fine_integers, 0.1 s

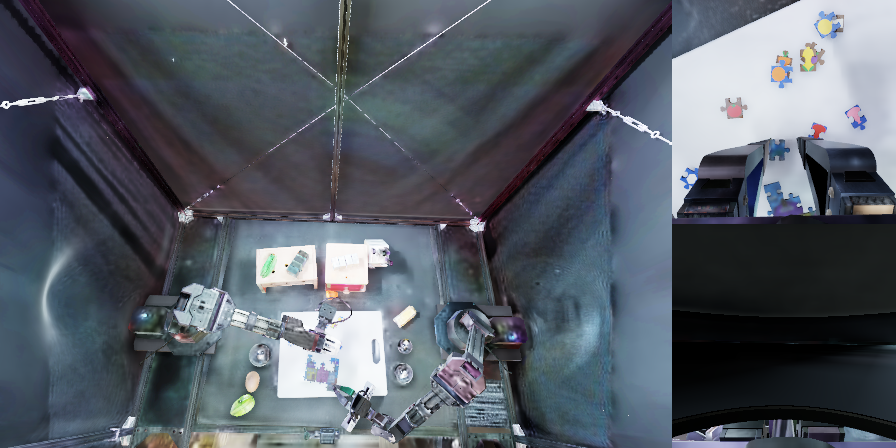R -189 -24 20, 53 78 -34, -83 56 -1, 0. L -48 37 34, 13 -9 -99, -36 -93 4, 21. Camera -205 19 1252, 44 -2 -90, 2 -100 4
-18864,-2356,2024,-9352,17412,6399,0,-4763,3670,3447,30123,-5629,2261,2113

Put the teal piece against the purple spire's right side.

-18763,-2548,1615,-9383,17514,6307,0,-5153,3866,2875,30208,-5906,2230,2076
